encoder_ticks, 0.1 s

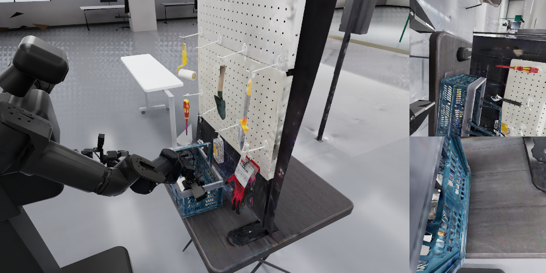R joints -48 -1 75 -48 -160 -47 -44, 531 -42 34, 29 -1 -96, -96 3 -29, 42. L joints 39 1 12 -97 14 -20 -24, 302 287 108, 97 -14 -18, -11 -98 15, 107. Camera 204 -820 889, 35 77 -53, 91 -42 0
1505,2038,2902,1501,230,1514,1546,42,2496,2058,2183,943,2212,1821,1772,107

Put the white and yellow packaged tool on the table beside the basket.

1509,2037,2904,1501,229,1513,1545,30,2496,2058,2183,943,2212,1821,1772,107
